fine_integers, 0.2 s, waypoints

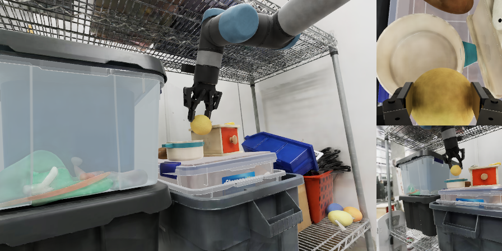R 783 32 384, 41 4 -91, 10 -99 1, 50. Camera 276 345 287, 88 -47 12, -46 -88 -8
78289,3174,38357,-30546,-1626,-6532,5014

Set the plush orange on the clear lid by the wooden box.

74004,-4586,37660,-30671,-2115,-5150,1018
